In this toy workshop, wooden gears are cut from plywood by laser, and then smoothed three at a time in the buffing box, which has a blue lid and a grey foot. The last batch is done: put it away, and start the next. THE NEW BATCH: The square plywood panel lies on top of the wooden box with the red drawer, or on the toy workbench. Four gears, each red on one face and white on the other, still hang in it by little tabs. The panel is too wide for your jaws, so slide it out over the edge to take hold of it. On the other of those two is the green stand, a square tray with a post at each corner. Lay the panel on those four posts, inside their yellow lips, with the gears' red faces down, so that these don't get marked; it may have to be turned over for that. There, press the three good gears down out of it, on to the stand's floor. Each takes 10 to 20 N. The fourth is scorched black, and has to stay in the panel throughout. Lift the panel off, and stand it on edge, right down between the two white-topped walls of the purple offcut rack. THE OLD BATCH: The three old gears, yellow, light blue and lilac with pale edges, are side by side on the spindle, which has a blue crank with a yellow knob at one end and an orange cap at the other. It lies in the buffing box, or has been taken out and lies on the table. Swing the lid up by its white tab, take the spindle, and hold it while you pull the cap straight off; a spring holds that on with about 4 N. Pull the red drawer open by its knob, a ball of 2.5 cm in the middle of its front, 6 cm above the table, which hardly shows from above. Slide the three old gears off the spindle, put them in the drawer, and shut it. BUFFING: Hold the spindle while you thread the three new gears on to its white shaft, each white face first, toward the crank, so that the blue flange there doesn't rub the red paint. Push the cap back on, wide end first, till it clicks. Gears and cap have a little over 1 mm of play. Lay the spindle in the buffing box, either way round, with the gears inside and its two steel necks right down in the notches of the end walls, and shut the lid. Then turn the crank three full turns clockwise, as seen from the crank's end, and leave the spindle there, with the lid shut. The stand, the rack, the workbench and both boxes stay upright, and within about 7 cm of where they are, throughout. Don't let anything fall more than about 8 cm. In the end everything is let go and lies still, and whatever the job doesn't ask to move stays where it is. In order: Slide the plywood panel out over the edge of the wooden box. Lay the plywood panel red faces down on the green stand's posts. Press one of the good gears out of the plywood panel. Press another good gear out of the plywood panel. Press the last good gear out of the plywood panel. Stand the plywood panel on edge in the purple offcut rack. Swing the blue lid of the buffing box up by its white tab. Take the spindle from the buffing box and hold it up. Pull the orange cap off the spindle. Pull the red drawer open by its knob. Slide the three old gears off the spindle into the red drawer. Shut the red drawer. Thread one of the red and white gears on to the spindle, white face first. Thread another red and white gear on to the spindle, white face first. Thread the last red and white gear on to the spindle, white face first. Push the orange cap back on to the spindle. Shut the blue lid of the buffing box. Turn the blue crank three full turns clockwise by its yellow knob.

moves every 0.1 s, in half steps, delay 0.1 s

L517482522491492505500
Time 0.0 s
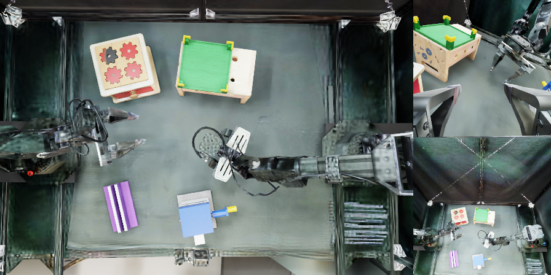C587 R507711256456585531454508412064 L463679269594529520472529591064

L533466543483484508500
L538452563479478509494
L533452571478476511494
L525460560483482508500
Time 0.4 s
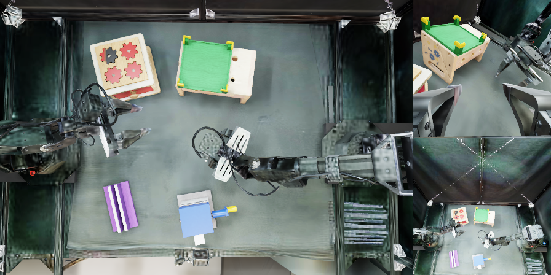C587 R507711256456585531454508412064 L467675277590536526461536585060

L516462561481480510500
L511464568480478512500
L507470557487480510500
L500474561488480515493
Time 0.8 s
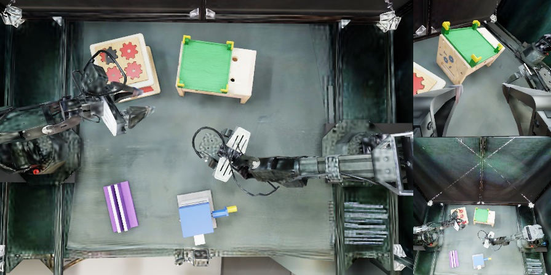C587 R507711256456585531454508412064 L468671288583546531448545573058

L499474566488480519493
L492478578481474520494
L488482575477474519500
L487488567477476519495
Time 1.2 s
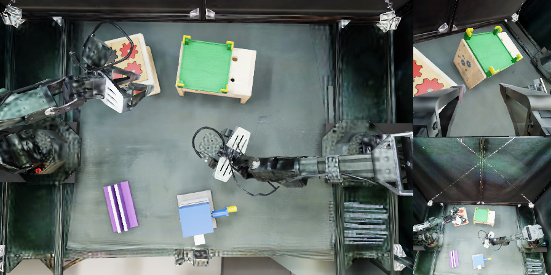C587 R507711256456585531454508412064 L467669299572559536434545560050

L488492563475476521500
L487496557475476521500
L485498555475476521500
L483502550475478523495
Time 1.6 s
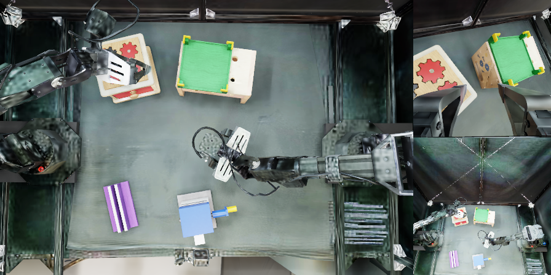C587 R507711256456585531454508412064 L464671309557575534420543541046

L481502550475478523495
L478504548477478523495
L476502545477476521500
L474502545477476521500
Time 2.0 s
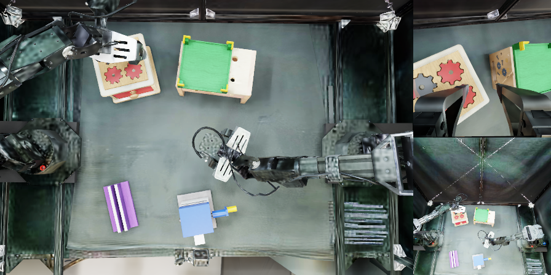C587 R507711256456585531454508412064 L459675317540588527409535522040

L472500543477476521500
L466498542479476522495
L462498542479474522495
L459494539479474522495
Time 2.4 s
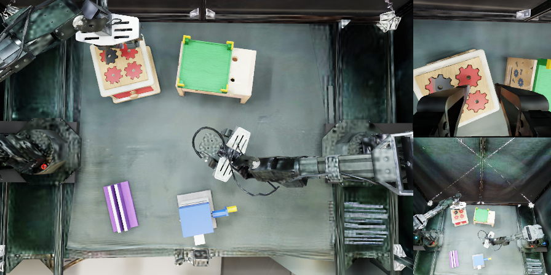C587 R507711256456585531454508412064 L454678323523596516403523503036

L455492537479472522500
L453494532481474520500
L458496527486476516500
L467492520490482513500
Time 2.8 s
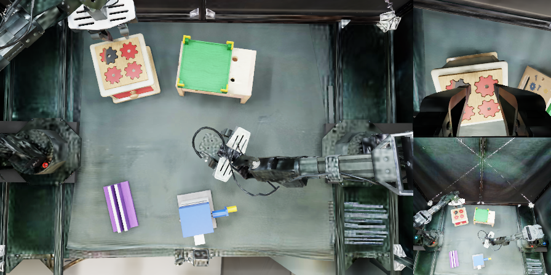C587 R507711256456585531454508412064 L445680329508600505401508485033

L480498514495490507500
L491504509500494502500
L497502506
L498506504
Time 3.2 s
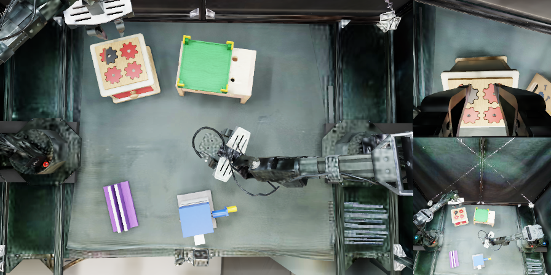C587 R507711256456585531454508412064 L442682331503600501402503479033

L496508501502498502500
L496508499
L496508499
L496504499
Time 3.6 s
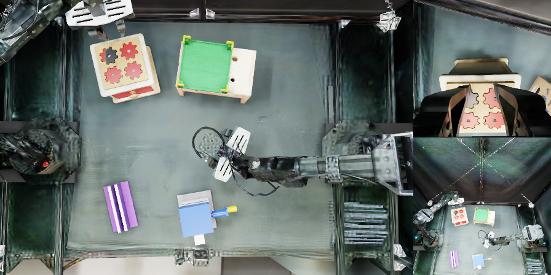C587 R507711256456585531454508412064 L442685331502600501402502479033

hold
L498494500
L498492498
L498492498
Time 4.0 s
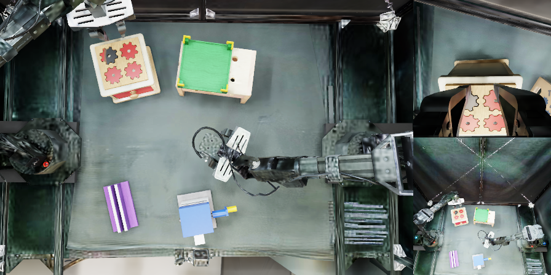C587 R507711256456585531454508412064 L441686331502600501402502479033

L498492498
L498492500
L498492500
L498492500
L498492500
L498492500
L498492500
L498490500
L498492500
L498492500
L498492500
L498492500
L498492500
L498492500
L500492500
L500494500
L500496500
L500496500
L500496500
L500496500
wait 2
L498502500
L498510500
L496514501
